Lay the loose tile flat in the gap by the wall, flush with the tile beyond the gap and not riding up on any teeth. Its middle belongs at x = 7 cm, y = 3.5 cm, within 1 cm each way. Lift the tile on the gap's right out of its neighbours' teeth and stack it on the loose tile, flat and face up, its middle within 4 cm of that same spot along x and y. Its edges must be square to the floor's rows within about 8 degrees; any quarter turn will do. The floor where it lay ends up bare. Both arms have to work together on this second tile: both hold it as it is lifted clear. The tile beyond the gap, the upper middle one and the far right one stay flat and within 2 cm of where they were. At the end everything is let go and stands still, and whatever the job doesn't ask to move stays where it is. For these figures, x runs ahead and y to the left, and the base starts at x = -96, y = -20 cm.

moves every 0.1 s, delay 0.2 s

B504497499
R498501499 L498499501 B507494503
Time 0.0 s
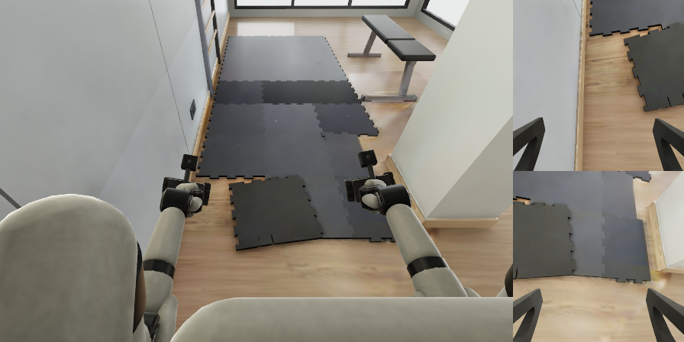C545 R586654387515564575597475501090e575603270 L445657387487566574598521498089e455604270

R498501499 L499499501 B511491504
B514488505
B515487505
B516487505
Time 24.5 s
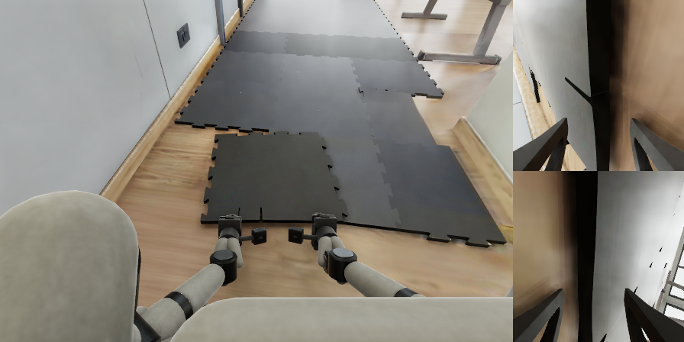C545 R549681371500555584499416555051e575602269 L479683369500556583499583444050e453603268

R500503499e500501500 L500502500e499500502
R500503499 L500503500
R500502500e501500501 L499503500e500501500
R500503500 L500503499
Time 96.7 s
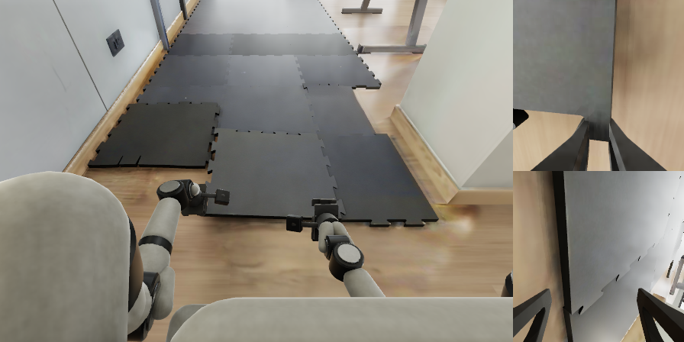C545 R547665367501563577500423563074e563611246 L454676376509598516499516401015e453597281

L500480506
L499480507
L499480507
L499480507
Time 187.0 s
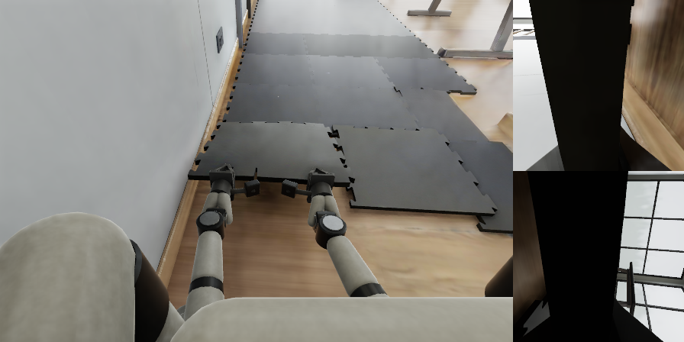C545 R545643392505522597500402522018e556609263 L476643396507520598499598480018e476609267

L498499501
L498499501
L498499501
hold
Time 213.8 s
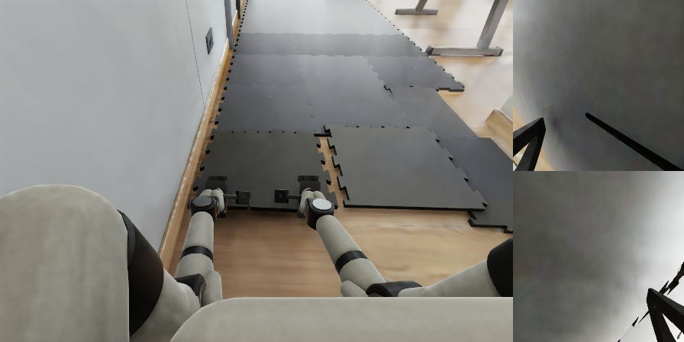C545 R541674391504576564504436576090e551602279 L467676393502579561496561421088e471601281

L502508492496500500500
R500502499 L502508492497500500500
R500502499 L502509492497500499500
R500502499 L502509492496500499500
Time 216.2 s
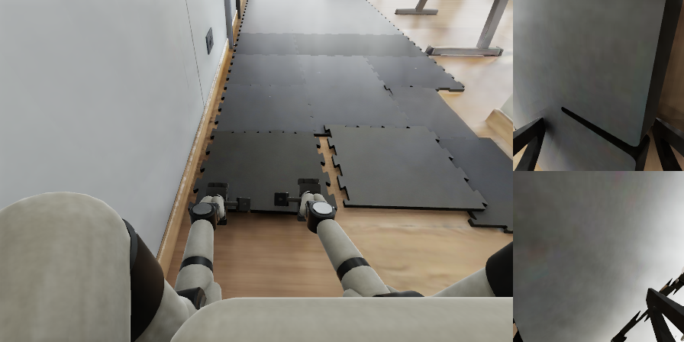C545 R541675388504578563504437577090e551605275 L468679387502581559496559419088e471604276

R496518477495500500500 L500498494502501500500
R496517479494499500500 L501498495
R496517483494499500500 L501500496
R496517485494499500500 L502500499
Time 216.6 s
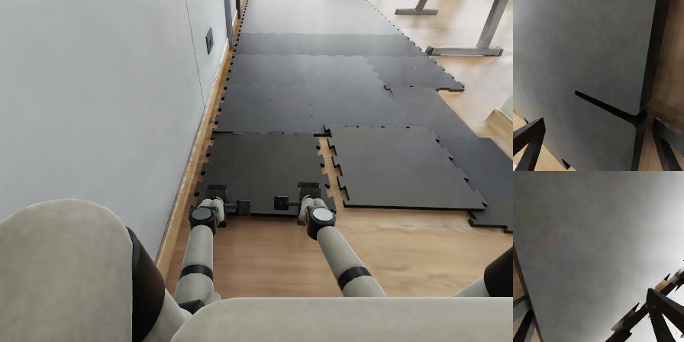C545 R541676384504577564504436577090e552606271 L467680384502580560496560420088e471606273

R497516486494499500500 L503497501
R497516486494499500500 L503498501
R496516486494499500500 L502498501
R497514488495499500500 L501499500
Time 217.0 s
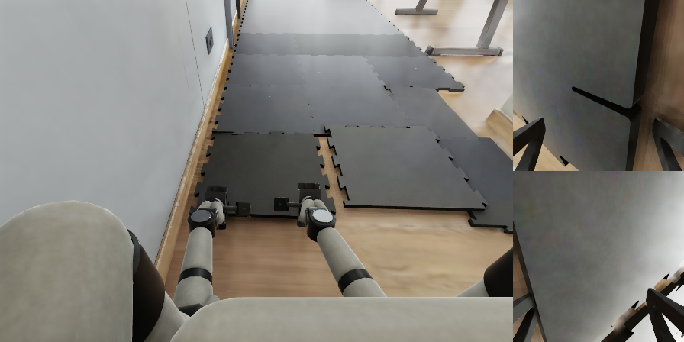C545 R541676384504577563504437577090e552606271 L467680384502580560496560420088e471606272

R498511491496499500500
R500500500500500500500 L500500500 B500500500
hold
hold
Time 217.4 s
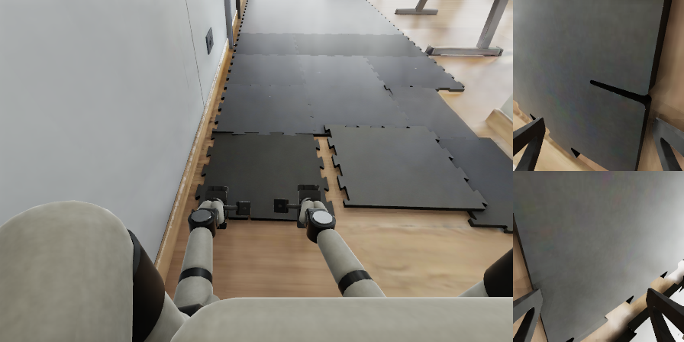C545 R540677383504578563504437578090e552607270 L468680384503580560496560420088e471606272

hold
R499496499500500500481 L500495500500500500482
R499492498500500500481 L500490499500500500482
R500487500500500500488 L500488498500500500490
R501492496 L500491496
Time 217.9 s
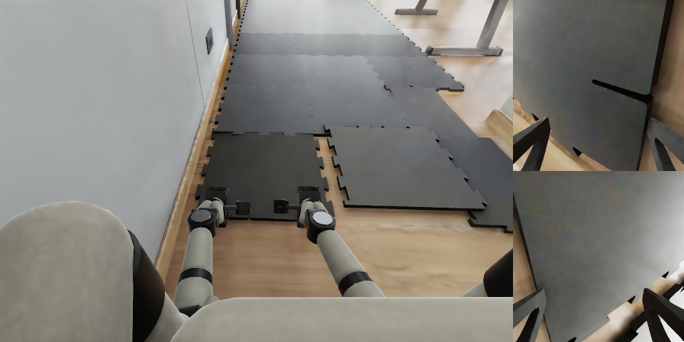C545 R540674384504576565504435576069e552607270 L468677385503579561496561421069e471607271

R512522474494496500500 L504492493502502500500
R521537462495492499500 L509490492507504499500
R523541464493495499500 L507495493505503499500
R523537468493496499500 L505496493504502500500
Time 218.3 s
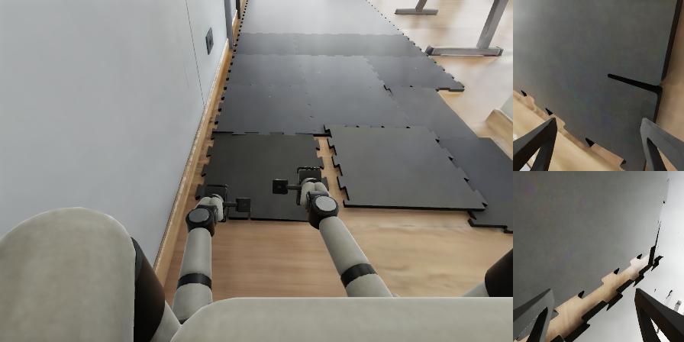C545 R542661389499567574499426567070e556607268 L470672383505575566494566425069e472609266

R516531472495495501500 L506492496506503500500
R519528474496495501500 L507489497507504499500
R519534473493498499500 L503497496503502499500
R514536472492498499500 L502499496503501500500
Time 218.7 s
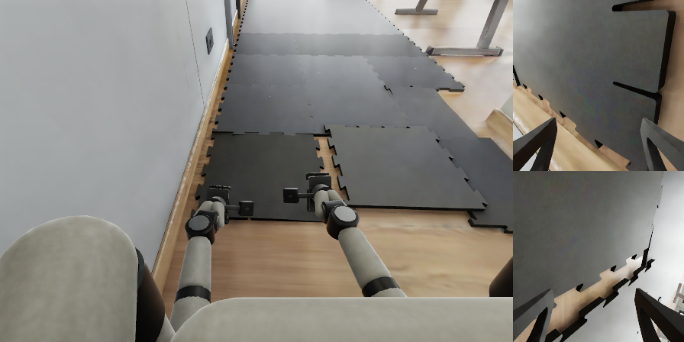C545 R547659388494563578494422562070e562608264 L472669382509570571491571430069e471610262

R511534473493498500500 L503495498504501500500
R513532475493498501500 L503495497503502500500
R516533474493498500500 L502496497503502500500
R516534474493498500500 L503496498503501500500
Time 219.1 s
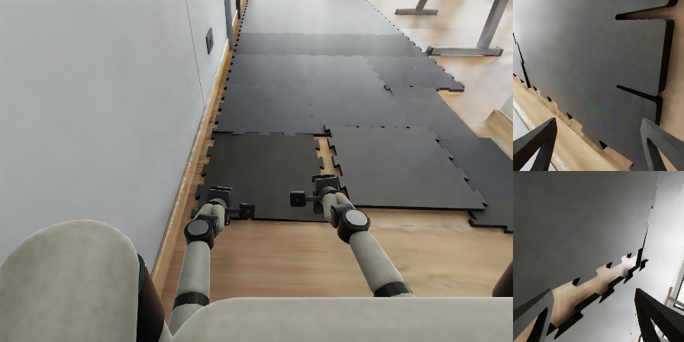C545 R549659387490560579492420560070e565608262 L473668381510568573490574433069e471610260

R514533474493498500500 L504496498503501500500
R513533475492499500500 L503497498
R510534476491501500500 L500498499
R508534477490501500500
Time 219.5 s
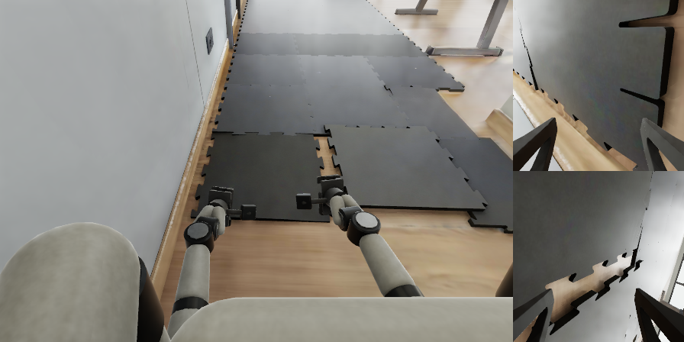C545 R552658386487558581489418557070e567608261 L474667380512565575490576436069e471611258

R507534477490501500500
R507534477490501500500
R507534477491501500500
R507534477491501500500
R506528481492501500500
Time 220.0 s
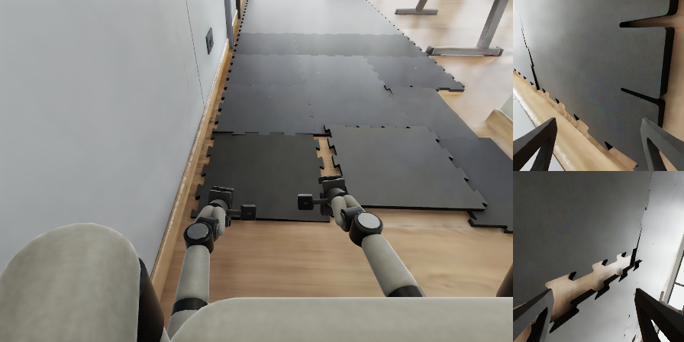C545 R552659385487558580490419557070e568608260 L474667380512564576490576436069e471611258

R503515489495501500500
R501504497
hold
hold
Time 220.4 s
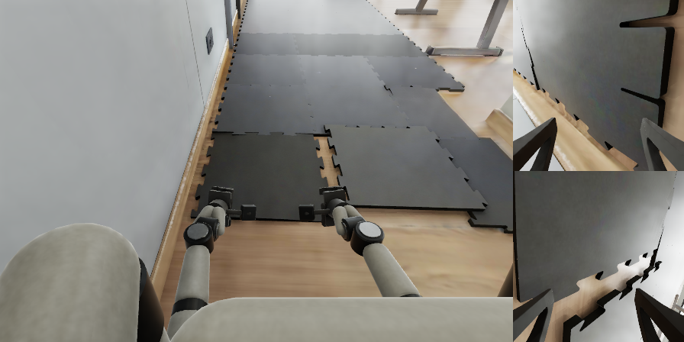C545 R553666380488564576490423563070e568609259 L474667380512564576490576436069e471611258

B500495500
B501490499
B501485499
B502482499
B502481499
B503481499
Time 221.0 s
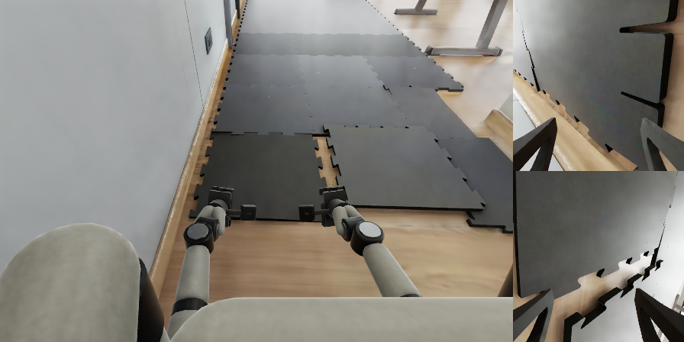C545 R553667380488564576490423563070e568609259 L474667380512564575490576436069e471611258

B503481499
B503480499
B503480499
B503480499
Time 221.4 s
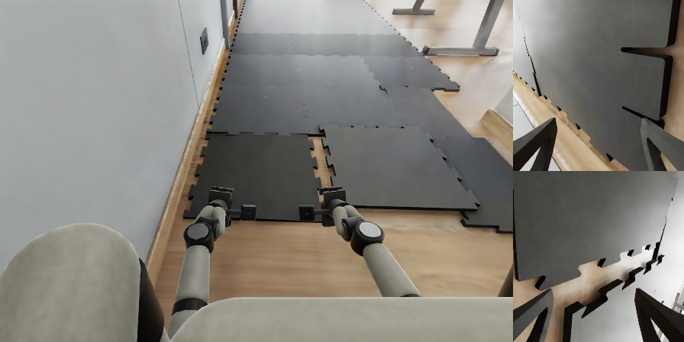C545 R553667380488564576490423563070e568609259 L474667380512565575490576436069e471611258

B503481499
B503481499
B503481499
B503481499
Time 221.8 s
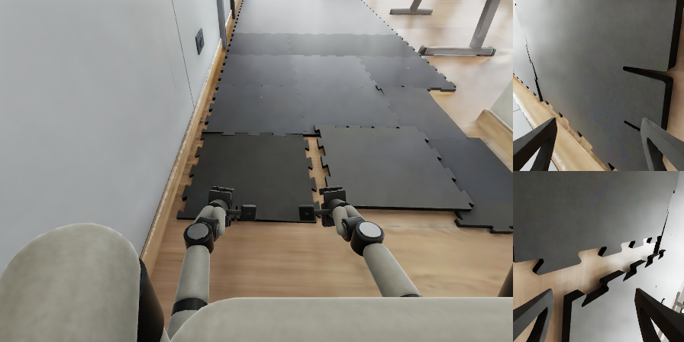C545 R553667380488564576490423563070e568609259 L474667380512565575490576436069e471611258

B503480499
B503480499
B503480499
B503481499
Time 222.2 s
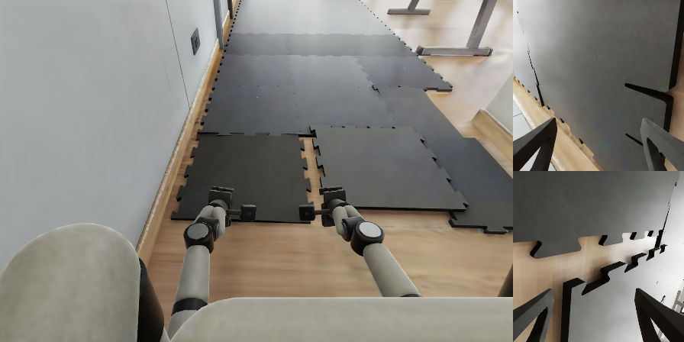C545 R553667380488564576490423563070e568609259 L474667380512565575490576436069e471611258

B503481499
B503481499
B503481499
B503480499
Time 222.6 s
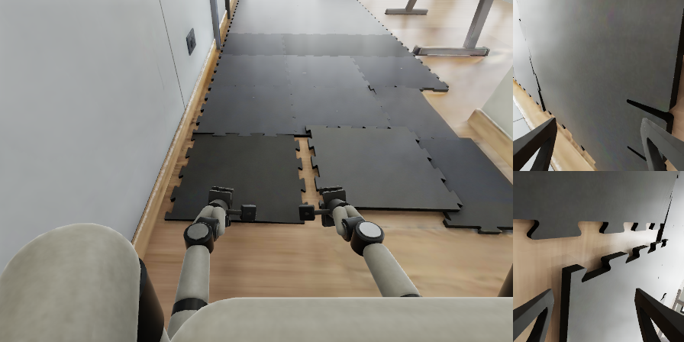C545 R553667380488564576490423563070e568609259 L474667380512565575490576436069e471611258

B503480499
B503480499
B503481499
B503481499
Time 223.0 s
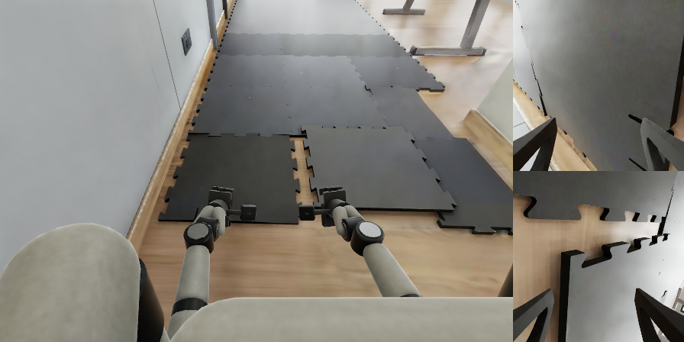C545 R553667380488564576490423563070e568609259 L474667380512565575490576436069e470611258

B503481499
B503481499
B503480499
B503480499
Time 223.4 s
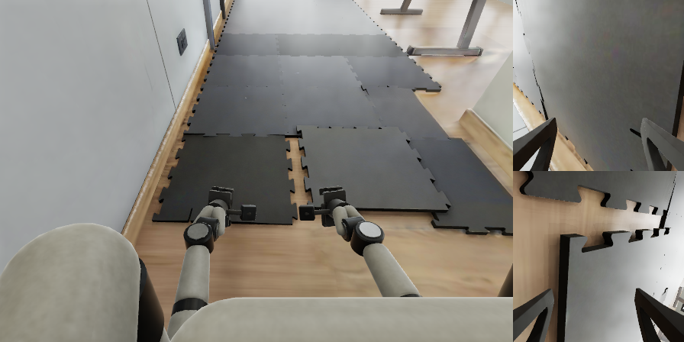C545 R553667380488564576490423563070e568609259 L474667380512565575490576436069e471611258

B503480499
B503481499
B503481499
B503481499
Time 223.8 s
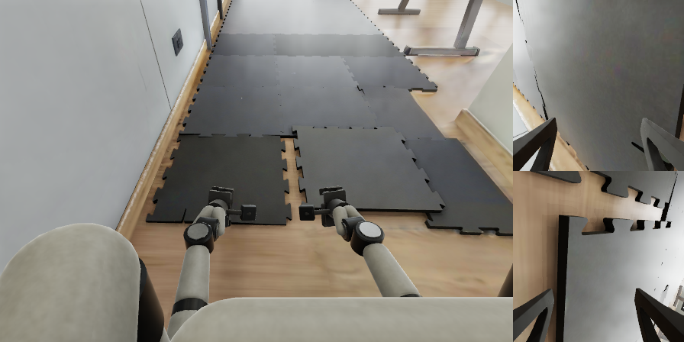C545 R553667380488564576490423563070e568609259 L474667380512565575490576436069e471611258

B503481499
B503480499
B503480499
B503480499
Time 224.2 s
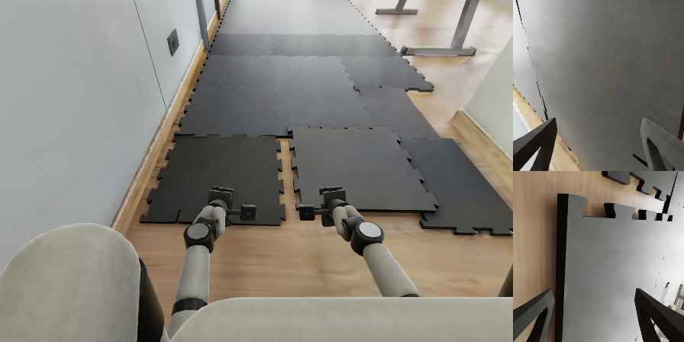C545 R553667380488564576490423563070e568609259 L474667380512565575490576436069e471611258

B503481499
B503481499
B503481499
B503481499
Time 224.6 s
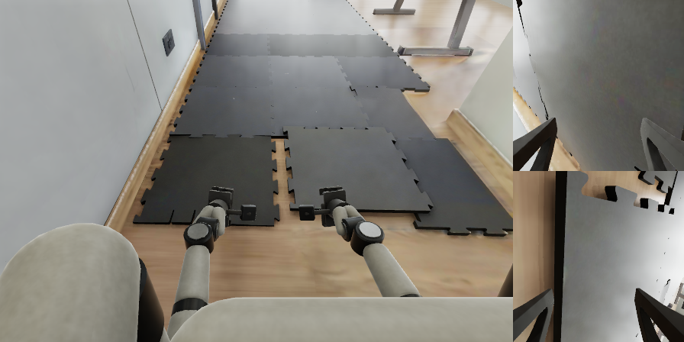C545 R553667380488564576490423563070e568609259 L474667380512565575490576436069e471611258

B503480499
B503480499
B503480499
B503481499
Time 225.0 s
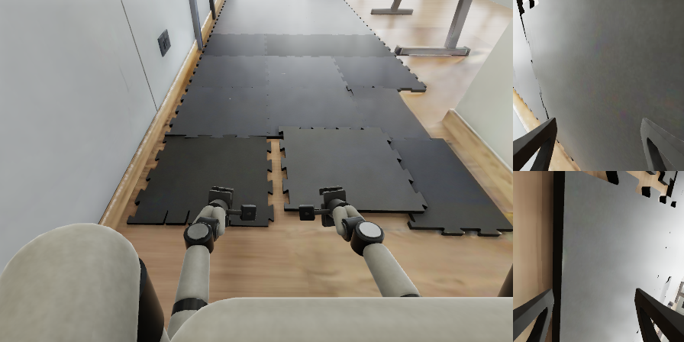C545 R553667380488564576490423563070e568609259 L474667380512565575490576436069e471611258

B503481499
B503481499
B503481499
B503480499
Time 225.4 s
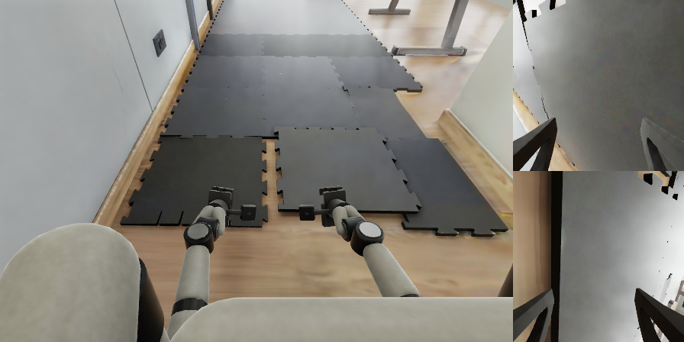C545 R553667380488564576490423563070e568609259 L474667380512565575490576436069e471611258

B503480499
B503480499
B503481499
B503481499
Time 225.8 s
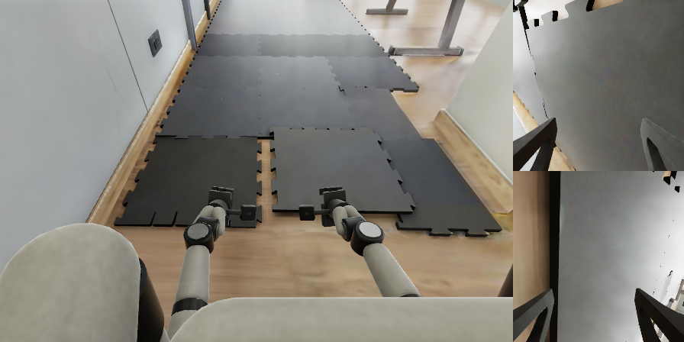C545 R553667380488564576490423563070e568609259 L474667380512565575490576436069e471611258

B503481499
B503481499
B503480499
B503480499
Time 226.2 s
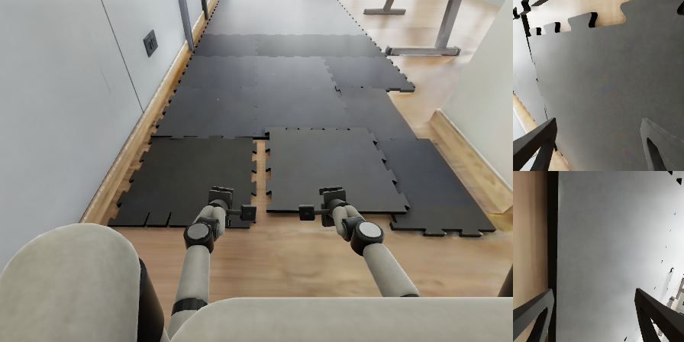C545 R553667380488564576490423563070e568609259 L474667380512565575490576436069e471611258

B503480499
B503481499
B503481499
B502481499
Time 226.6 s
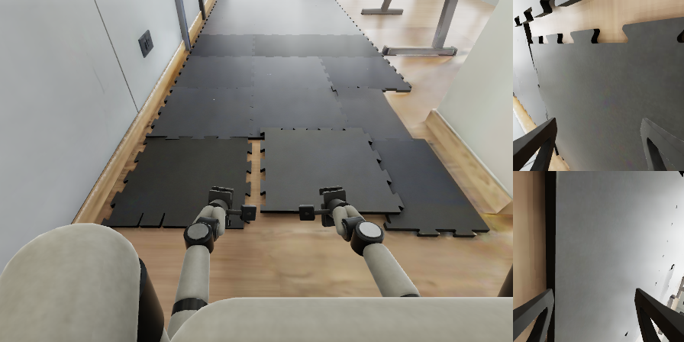C545 R553667380488564576490423563070e568609259 L474667380512565575490576436069e471611258

B502481499
B503481499
B503480499
B503480499
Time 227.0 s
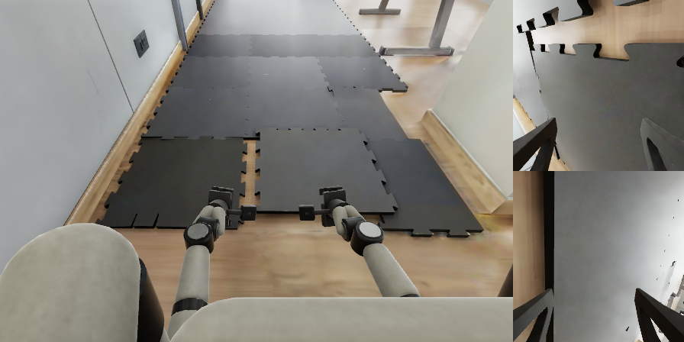C545 R553667380488564576490423563070e568609259 L474667380512565575490576436069e471611258

B503480499
B503480499
B503481499
B503481499
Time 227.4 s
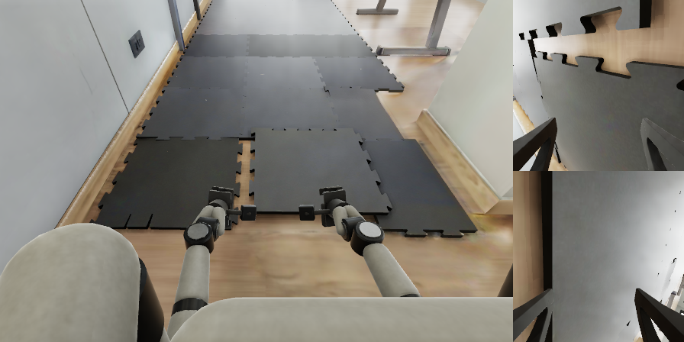C545 R553667380488564576490423563070e568609259 L474667380512565575490576436069e471611258

B503481499
B503481499
B503481498
B503481498
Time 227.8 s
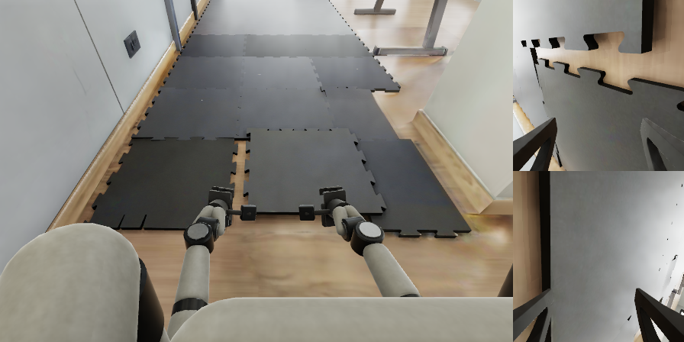C545 R553667380488564576490423563070e568609259 L474667380512565575490576436069e471611258

B503480499
B503480499
B503480499
B503480499
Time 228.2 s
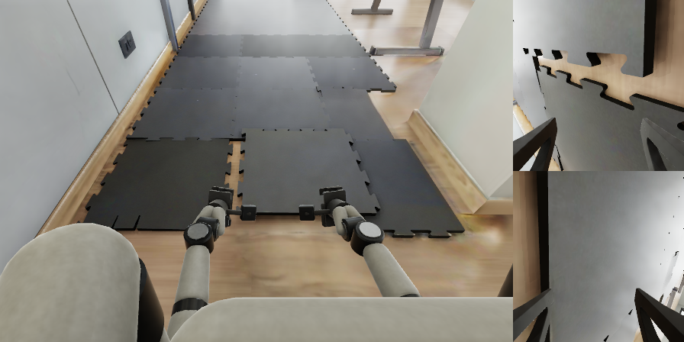C545 R553667380488564576490423563070e568609259 L474667380512565575490576436069e471611258

B503481499
B503481499
B503481499
B503481499
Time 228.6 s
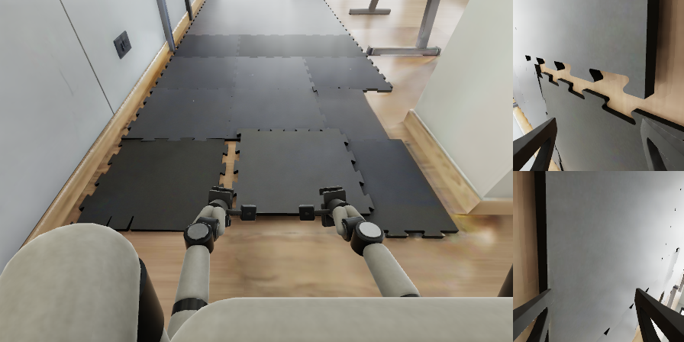C545 R553667380488564576490423563070e568609259 L474667380512565575490576436069e471611258

B503481499
B503481499
B503480499
B503480499
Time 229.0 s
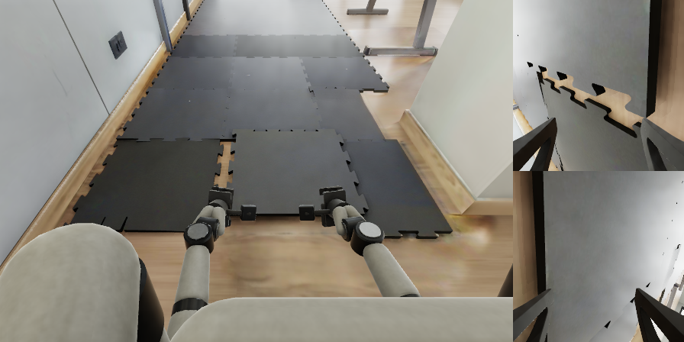C545 R553667380488564576490423563070e568609259 L474667380512565575490576436069e471611258

B503480499
B503481499
B503481499
B503481499
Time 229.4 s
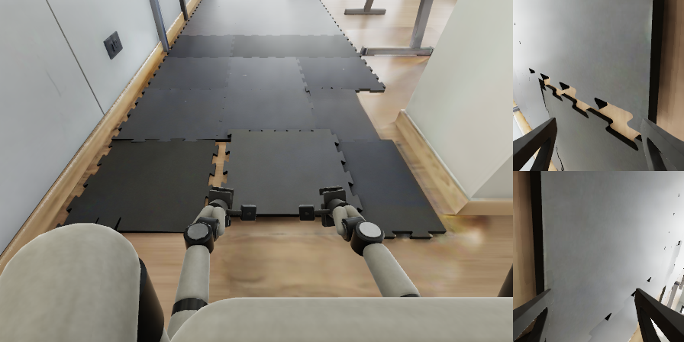C545 R553667380488564576490423563070e568609259 L474667380512565575490576436069e471611258

B503481499
B503480499
B503480499
B503480499
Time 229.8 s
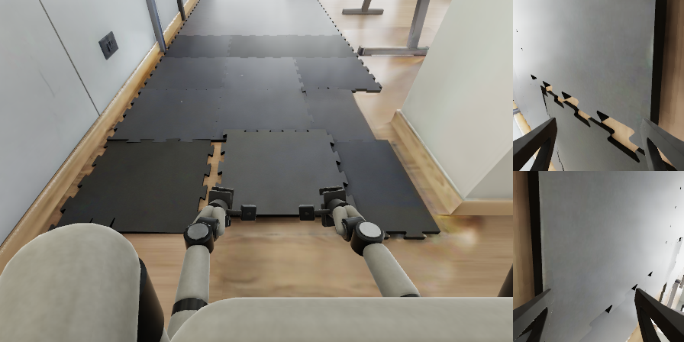C545 R553667380488564576490423563070e568609259 L474667380512565575490576436069e471611258

B503481499
B502486499
B502491499
hold
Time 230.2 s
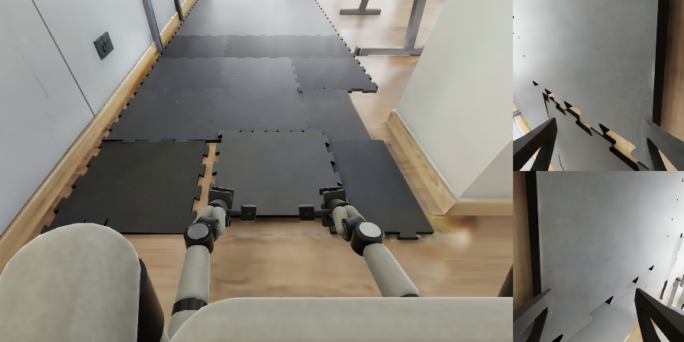C545 R553667380488564576490423563070e567609259 L474667380512565575490576436069e470611258

hold
hold
hold
R499497501501500500500e502499500
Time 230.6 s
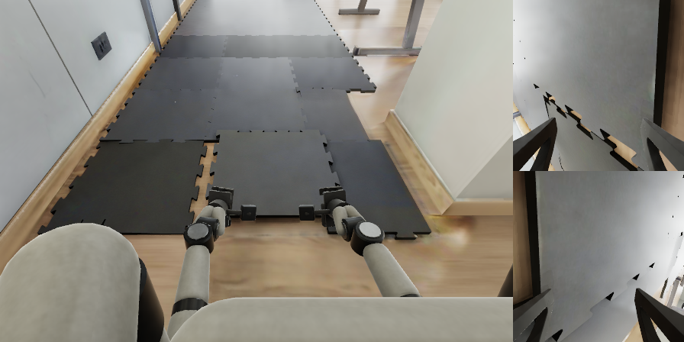C545 R553667380488564576490423563070e569608259 L474667380512565575490576436069e471611258

R495491503504502501500e508496501
R491484504507503502500e517493502
R488483500508504502500e523490503
R494485494508506501500e527488503
R499491487506507500500e528486503
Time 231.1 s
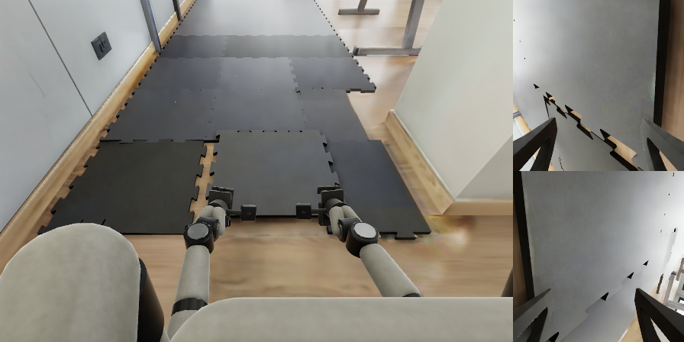C545 R550663380490559580495419558070e573606259 L474667380512565575490576436069e471611258

R505498481503506499500e526486502
R509501481501505498500e521487501
R509500488501504498500e514491501
R503498495e506495501
